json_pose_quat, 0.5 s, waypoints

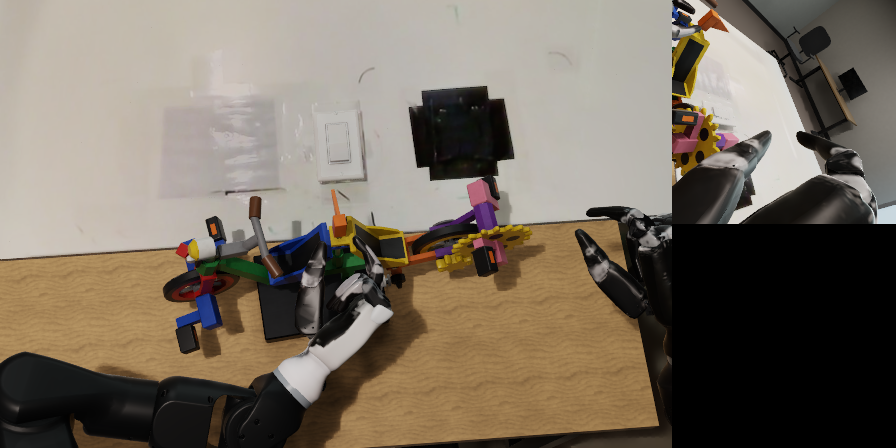R 408 -270 326, 72 68 -15, 49 -34 80, 19, tips 15 90 168, 13 127 188, 6 91 124, -8 97 116, -31 110 118. L 448 -25 229, 98 5 21, 5 -100 0, 29, tips -12 95 163, -12 148 170, -3 110 116, 11 112 111, 35 114 109. Camera 139 15 1118, 35 -4 -94, -12 -99 0
{"right": {"position": [0.408, -0.270, 0.326], "rotation": [0.061, 0.503, 0.569, 0.647], "gripper": 0.019, "thumb": [0.015, 0.090, 0.168], "index": [0.013, 0.127, 0.188], "middle": [0.006, 0.091, 0.124], "ring": [-0.008, 0.097, 0.116], "little": [-0.031, 0.110, 0.118]}, "left": {"position": [0.448, -0.025, 0.229], "rotation": [0.018, -0.630, -0.015, -0.776], "gripper": 0.029, "thumb": [-0.012, 0.095, 0.163], "index": [-0.012, 0.148, 0.170], "middle": [-0.003, 0.110, 0.116], "ring": [0.011, 0.112, 0.111], "little": [0.035, 0.114, 0.109]}}

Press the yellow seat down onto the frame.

{"right": {"position": [0.408, -0.270, 0.325], "gripper": 0.024, "index": [0.013, 0.126, 0.188]}, "left": {"position": [0.415, -0.028, 0.220], "rotation": [0.016, -0.633, -0.012, -0.774], "gripper": 0.037, "thumb": [-0.012, 0.096, 0.163], "index": [-0.012, 0.147, 0.170]}}
